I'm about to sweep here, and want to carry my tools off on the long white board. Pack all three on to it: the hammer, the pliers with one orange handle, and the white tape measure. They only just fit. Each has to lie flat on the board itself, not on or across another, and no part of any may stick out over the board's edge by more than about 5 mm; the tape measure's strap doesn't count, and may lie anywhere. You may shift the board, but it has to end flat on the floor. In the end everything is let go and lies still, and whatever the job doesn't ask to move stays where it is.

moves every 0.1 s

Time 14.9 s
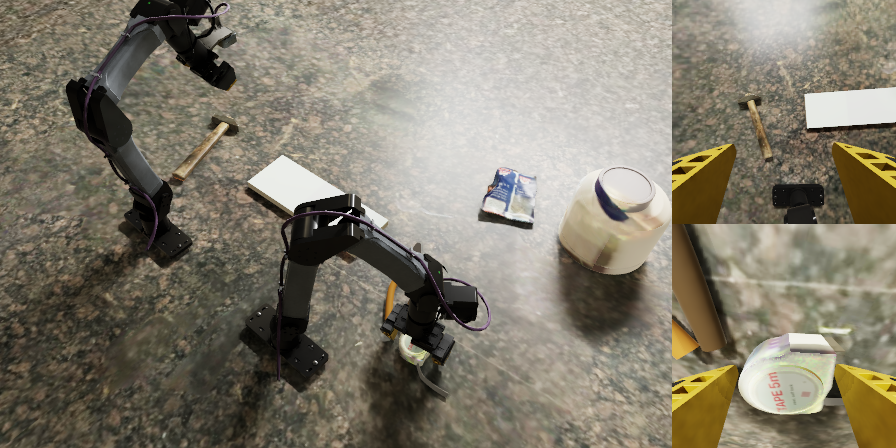C551 R543794407501600500585499447084 L428720547531588535573501432086

R500499500500500500460 L500500500500500500471
R500499500500500500460 L500500500500500500484
R500499500500500500460
R500499500500500500460
R500499500500500500460
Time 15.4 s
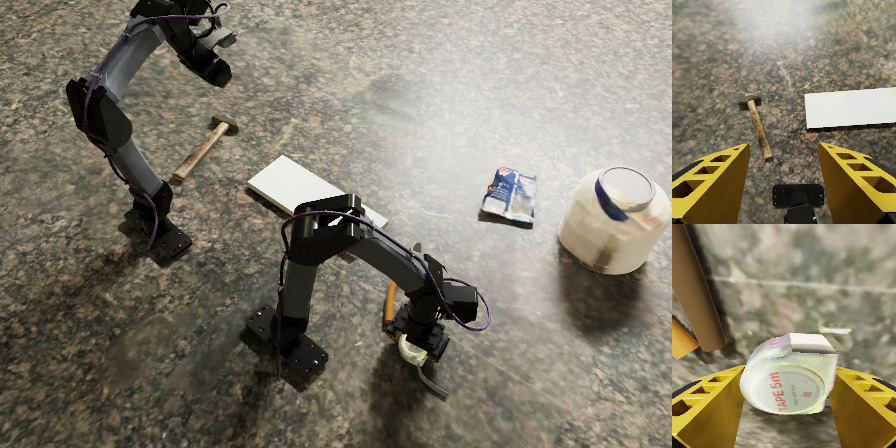C551 R543794407501600500584499447070 L428720547531588535573501432064

R500492500 L499503502
R500485500 L498506504498499501500
R498471504 L495522514495497503500
R497456508500499500490 L492535524492495504500
R492444527500497499490 L488555536487492507500
R486438544500494497490 L487565544486492508500
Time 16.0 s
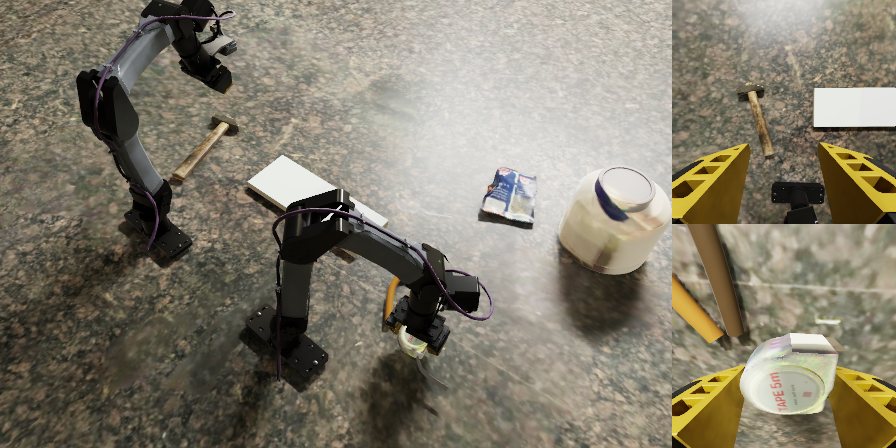C551 R542785410501600500585499447070 L425733554523594526578499438064

R473449568501492499490 L487570548486491508500
R462462579501492501490 L485571549486491509500
R458476584501494502490 L484572549488491510500
R458483585501495502490 L483573548488490510500
R461486585501497500490 L484567542490491510500
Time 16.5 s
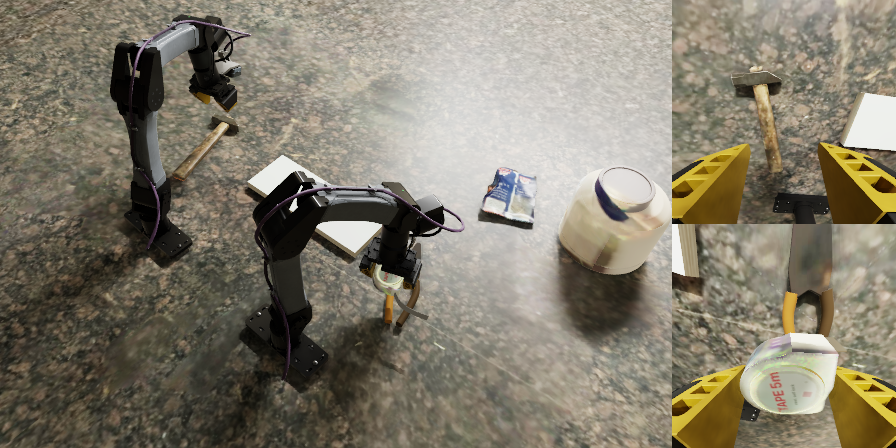C551 R527776442500600499593500464070 L420764572508599506586496449064

R464487586502498499490 L485559537492491509500
R467492585502499499490 L490540530497493507500
R468498582501499500490 L492527524500494505500
R472501572501500500490 L494514516501496503500
R476501564502500500490 L495507511501496502500
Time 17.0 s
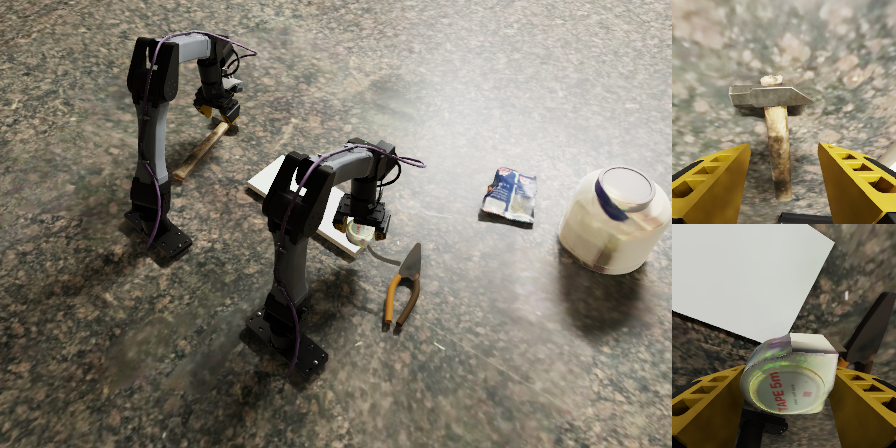C551 R513777474500600498597500474070 L417781580501600500589499454064

R484501546 L496502507500497501500
R490501535503501499490 L497500505
R495499523503501499490 L496500503
R499498518504500499490 L496500503
R500495516504499499490 L496500503
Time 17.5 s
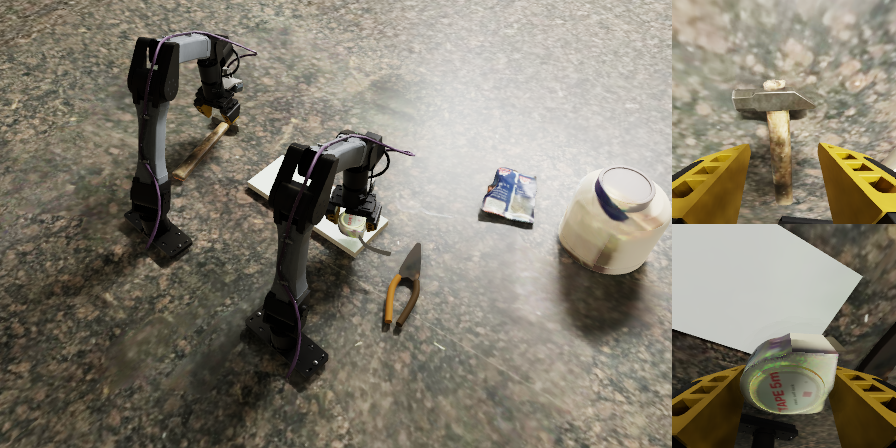C551 R510780481499600497596500473070 L417781581501600501589499454064

R500494515505499498490 L496500502
R500494515504499498490 L496500500
R500494514504499499490 L497500497
R499494514504498499490 L498500497
R500495512504498499490 L498500496
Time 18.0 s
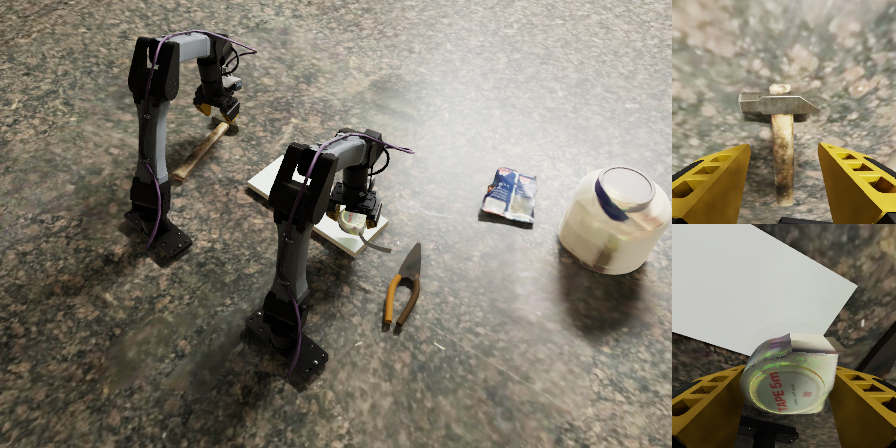C551 R510779484500600499596500473070 L416781583501600502590500456064

R500497508 L499500496
R500499504 L499500497
R500499502
hold
hold
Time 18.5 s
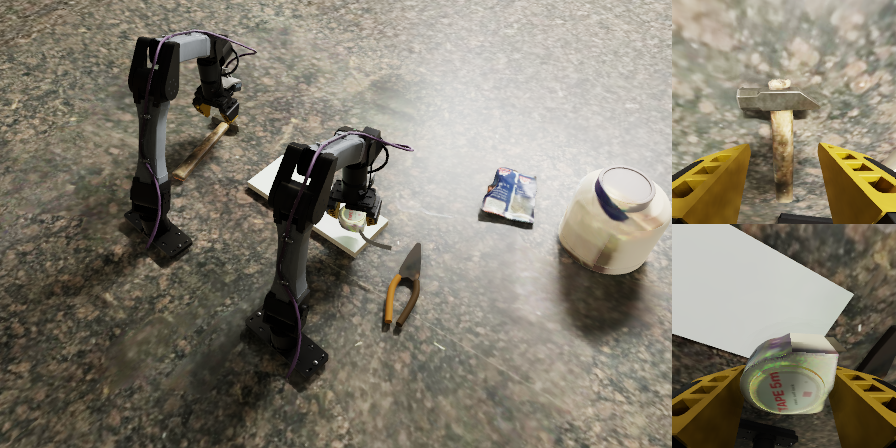C551 R510778485501600500596499473070 L416781582500600500590500456064

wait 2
R499503501 L500504500
R499506501 L499508500
R498512501500501501490 L499515500
R498518499 L498523500500500501500
R497523497 L498529499
R497527494497502501490 L499532499
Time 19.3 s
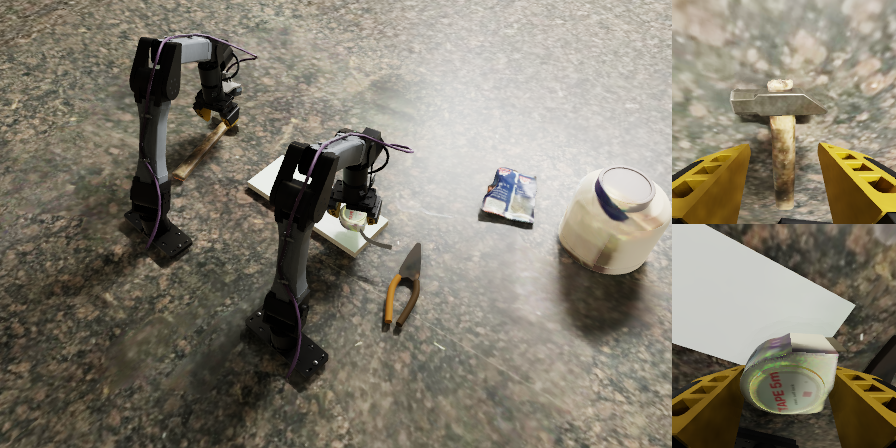C551 R510780487501600503596500474070 L416785581500600499590500456064

R496526492497502501490 L500528500
R496524492497502501490 L501524502
R496518492497501501490 L501517503
R497514493 L501514502
R497512492497501501490 L500510501
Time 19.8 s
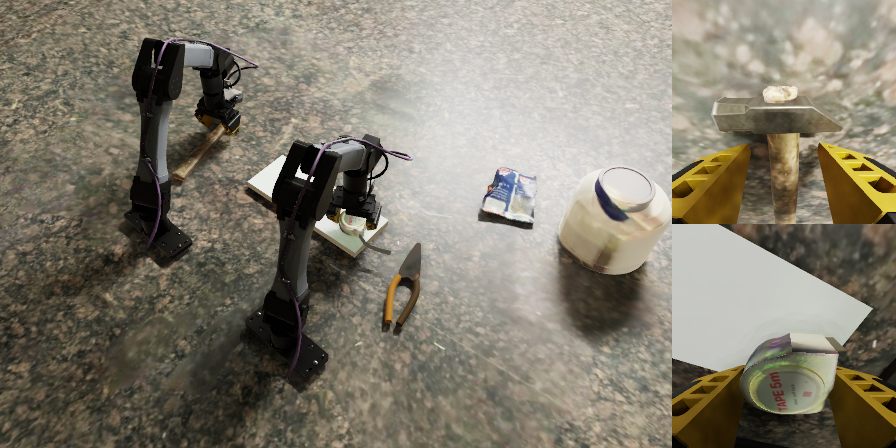C551 R510786487501600502596500473070 L416792582499600499590500456064

R496511490497501501490 L500509499
R496510489497501501490 L500508498
R495510489496501501490 L499508497
R495509489496501501490 L499508497
R496509489496501501490 L499508497
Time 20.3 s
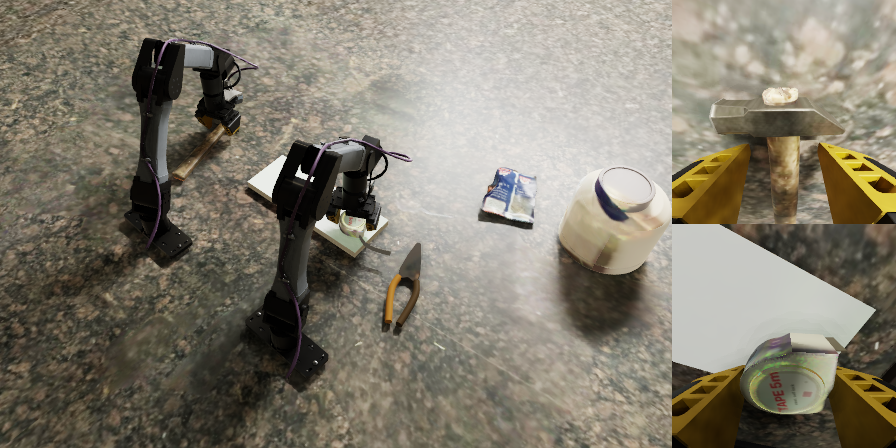C551 R510787487501600503596500473070 L416793582499600499590500456064

R497507490497501501490 L500506498
R498504493 L500503500
R500502497
hold
hold
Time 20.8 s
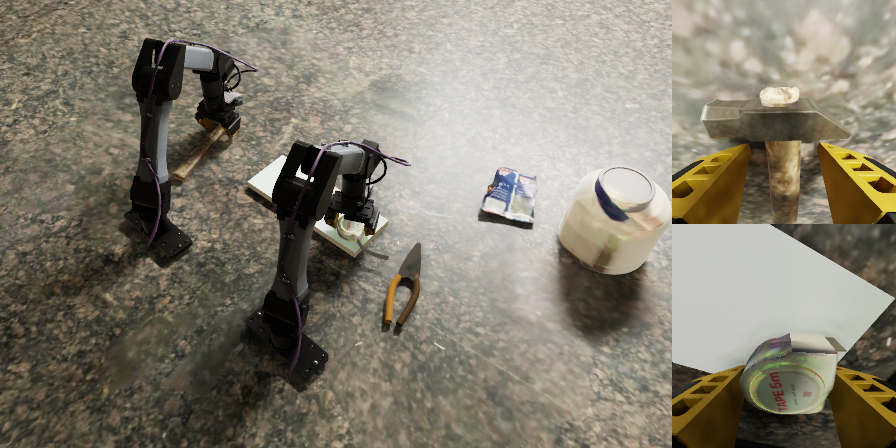C551 R509788486500600501596500473070 L415794581499600500590500456064

hold
hold
R501500499500500500523 L500500499500500500460
R501499500500500500523 L500500500500500500460
R500500500500500500521 L500499500500500500460
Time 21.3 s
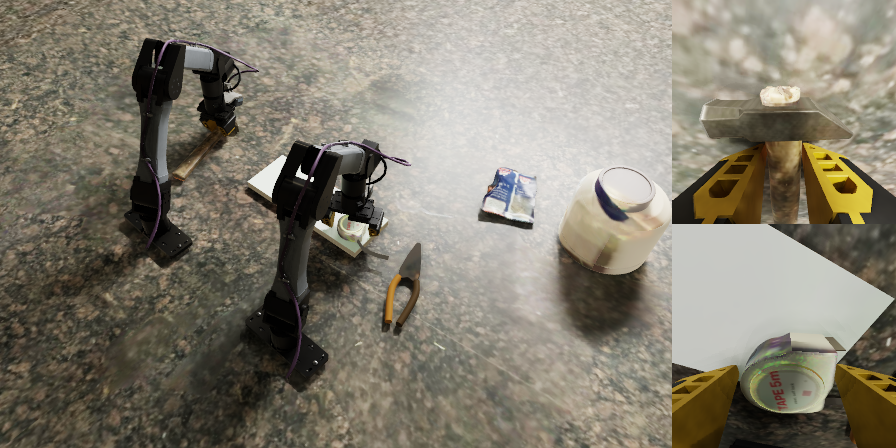C551 R509788486500600501596500473092 L415794581499600500590501456031

R500500500 L501499500500500500469
L501499500500500500469
L501499500500500500469
R500494500 L501492500
R500488500 L501485500
R500476500 L503469497500499500490
R500465500 L505454494500497500490
R500457500 L516439483501489499490
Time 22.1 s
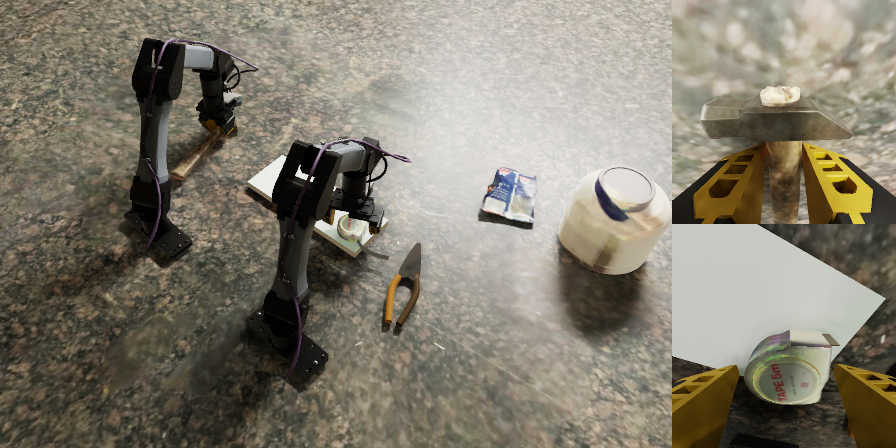C551 R509785486500600500596500473092 L415792579498600496591500459031

R500453498 L526428475504482498490
R507462488 L541428459505472498490
R515471479499501500500 L549434448506465498490
R533482462 L551453439504458498490
R549486450499502500500 L547472433501454498490
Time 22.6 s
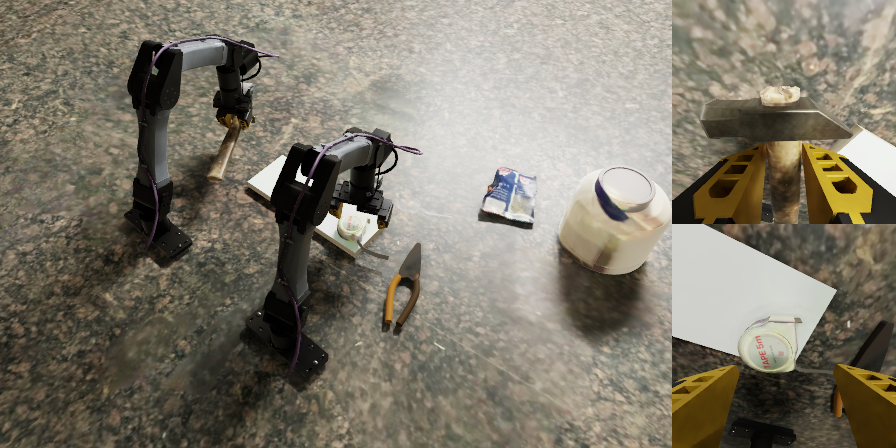C551 R517777481500600501595500469092 L433775563499600500599501488031

R558492441 L544483432499451499490
R557498436499499500500 L544485436500449498490
R548504444499496500500 L545485441503449497490
R541507454500494500500 L545485443504450496490
R529509471500493499500 L540488452504454496490
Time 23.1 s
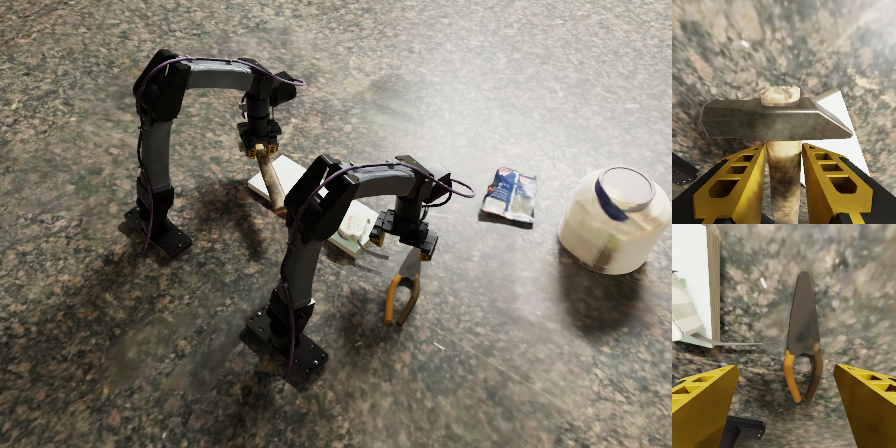C551 R538777460500600501592500462092 L450777539495600497594506533031

R521513481500493499500 L535491461504459495490
R511514491499494500500 L525493475504467495490
R506514494499495501500 L517496484503475495490
R503510496499497501500 L510496492502483496490
R502507497 L506496496501490497490
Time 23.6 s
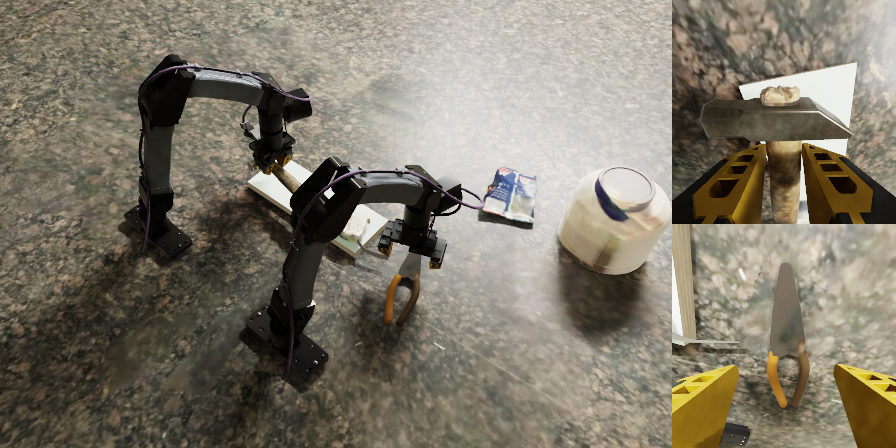C551 R543780456501600501594499466092 L459778527497600499576503565031

R501505496 L504494498501494497490
R501505496 L503494498501497497490
R501505496 L503494497
R501505496 L503492497
R500505497 L503491498
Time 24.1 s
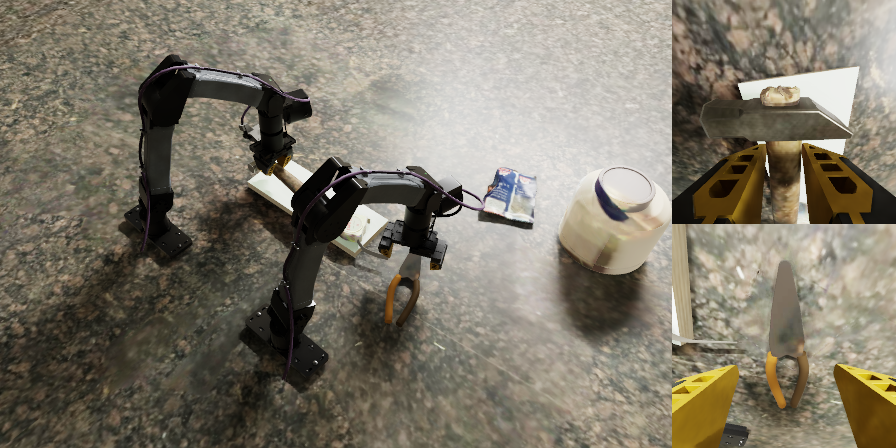C551 R543781456501600501594500467092 L460779527498600499573502568031

R500503498 L503491498
L502491498
L502492498
L502492499
L502492500
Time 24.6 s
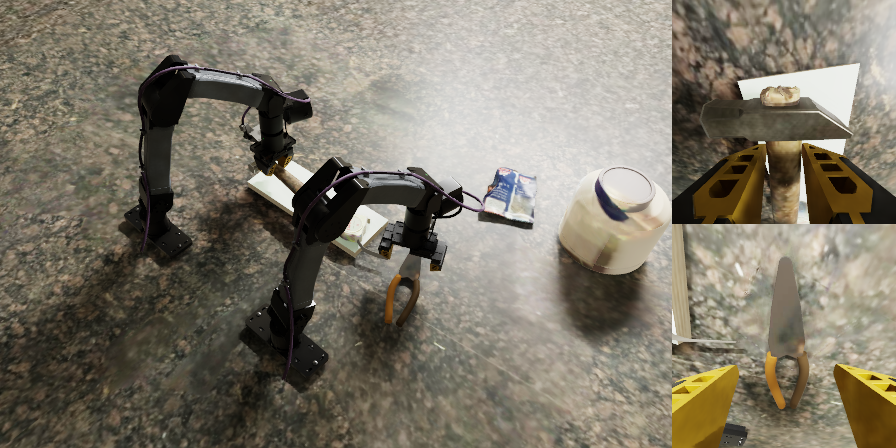C551 R543782456500600501594500467092 L460779527499600499573501568031

L501493500
L501495500
L500497500
hold
hold
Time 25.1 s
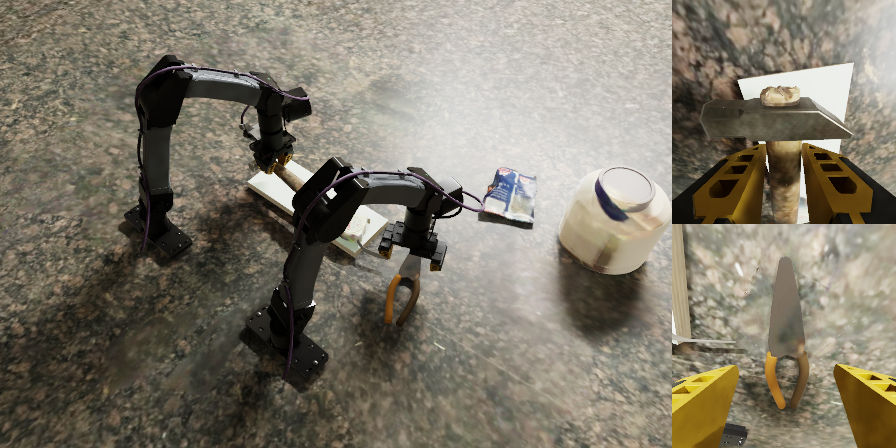C551 R543782456500600501594500467092 L460777527500600500573500568032

R500503500500500500485 L500503500
R501507500500500500485 L501506500
R501515500500500500491 L501514500
R501520500 L501521500500501501490
R502523500 L501529500
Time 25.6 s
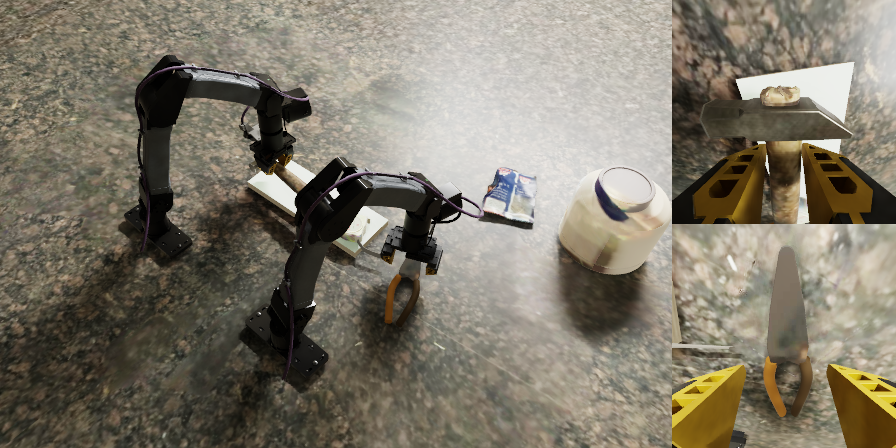C551 R543785455499600500594501467078 L461778527501600500573499568032

R503523501 L501534499
R504519502 L501534500
R504516503 L502534500
R505510503 L501530501
R504507503 L500527500
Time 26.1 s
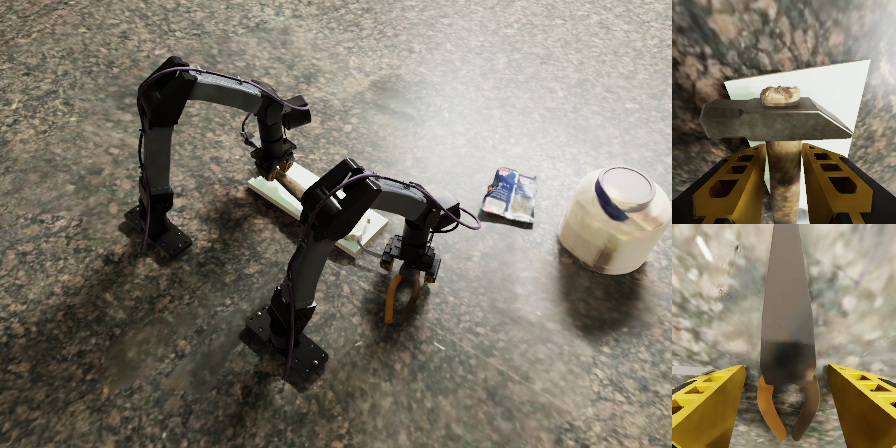C551 R543793455499600500594501467078 L461783527502600501573498568032

R503503502 L499523500
R501502501 L499521500
R500501501 L498520499498500503490
L497520499498500503490
L497520499498501503490
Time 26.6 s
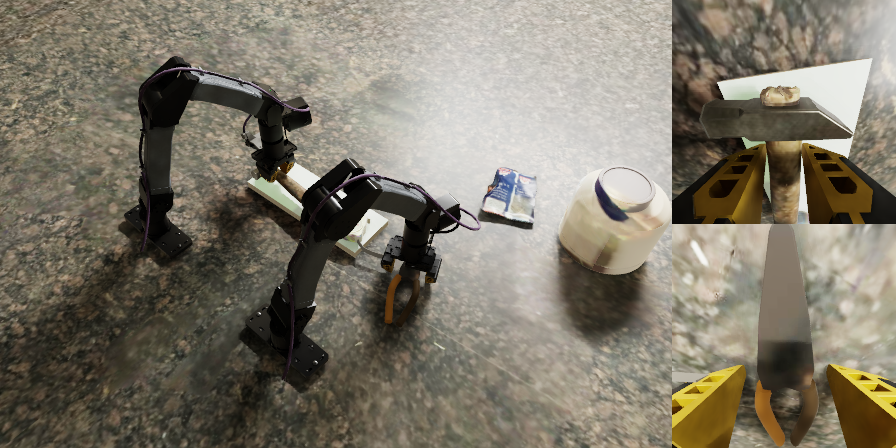C551 R543794455500600501594500467077 L461786527502600501573498568032

L497517499499500503490
L498510499
L500503500
L501500501
hold
